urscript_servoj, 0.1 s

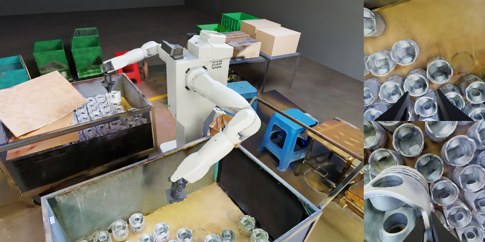R joints -80 -87 89 100 -18 -35 70, 502 -506 503, 9 17 -98, 90 -43 1, 8. L joints 44 96 -80 -97 5 -13 52, 360 593 331, 2 -21 -98, -99 14 -5, 31. Torso joints -592. Base. Camera 649 1366 1428, -33 -76 -56, -92 40 0
servoj([-1.3995, -1.5215, 1.5553, 1.7468, -0.3091, -0.6104, 1.2249]) # right
rq_move(233) # right
servoj([0.7653, 1.6734, -1.3932, -1.6849, 0.0952, -0.2225, 0.9066]) # left
rq_move(166) # left
set_torso([-0.592])
set_base([0.000, 0.000, 0.0000])

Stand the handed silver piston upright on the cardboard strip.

servoj([-1.3867, -1.5983, 1.5654, 1.7584, -0.2357, -0.6048, 1.2567]) # right
rq_move(255) # right
servoj([0.7082, 1.6693, -1.4284, -1.6083, 0.1225, -0.2906, 0.8483]) # left
rq_move(167) # left
set_base([0.000, 0.000, -0.0001])
